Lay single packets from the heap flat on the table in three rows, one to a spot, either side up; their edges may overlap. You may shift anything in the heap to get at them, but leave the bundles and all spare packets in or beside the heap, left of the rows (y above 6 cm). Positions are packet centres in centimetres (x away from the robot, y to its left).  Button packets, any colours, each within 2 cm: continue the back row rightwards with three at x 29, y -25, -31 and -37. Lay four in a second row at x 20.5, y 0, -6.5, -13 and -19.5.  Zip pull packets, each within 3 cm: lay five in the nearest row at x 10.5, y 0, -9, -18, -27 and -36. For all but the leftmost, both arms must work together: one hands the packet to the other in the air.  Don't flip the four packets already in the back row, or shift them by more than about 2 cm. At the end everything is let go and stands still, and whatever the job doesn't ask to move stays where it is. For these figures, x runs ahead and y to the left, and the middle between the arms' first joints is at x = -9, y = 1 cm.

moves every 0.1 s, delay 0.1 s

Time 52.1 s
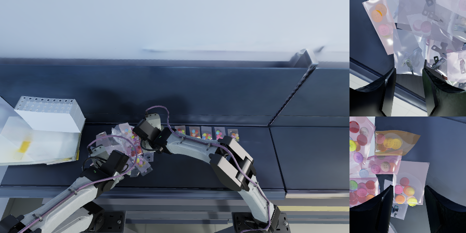C558 R480722347477581553596510525048 L440724311471583548586500551041

hold
R500489501
R500479501
R500466501 L502496497
R501456501 L504492493
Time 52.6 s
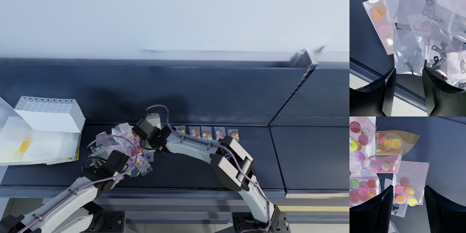C558 R480719347478582553596510525048 L440724311471583548586500552041

R511453501 L504484492
R521452502502501501500 L503477493
R534459503503502501500 L502469496
R542464505504502502500 L502466497499500501500
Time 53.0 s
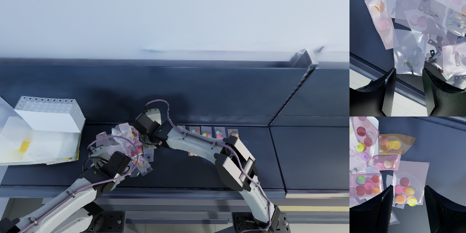C558 R484712348480583553597509523048 L442720311473582550586498551041

R547475505505502501500 L506467495498502502500
R544482507506501501500 L510469494497503502500
R539484509507501503500 L517478494496504502500
R536482510509500504500 L521487494496505502500
